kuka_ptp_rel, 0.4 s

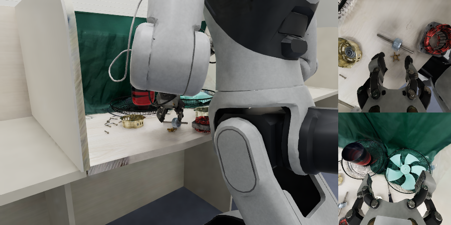R joints -88 -73 90 -127 -74 1 63, 461 -243 218, 82 13 -56, 17 -99 2, 120. L joints 104 -67 -61 -124 81 -20 -62, 231 74 51, 29 -41 -87, -82 -58 0, 51. Camera -380 590 298, 74 -61 -27, -63 -77 1

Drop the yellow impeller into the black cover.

L: PTP_REL {A1 -0.29, A2 -0.13, A3 0.94, A4 6.13, A5 2.54, A6 -0.01, A7 6.33}
L: GRIP(47.4)
